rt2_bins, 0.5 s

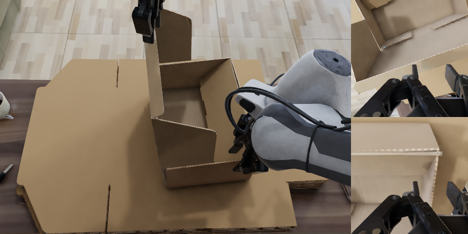R 348 -201 180, -2 26 -97, -99 -11 0, 44. L 499 -4 432, -1 0 -100, -97 25 1, 44. Camera -5 -22 899, 55 -4 -84, -1 -100 5

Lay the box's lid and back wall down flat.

0 128 128 126 127 128 129 254 128 128 128 128 128 128 128
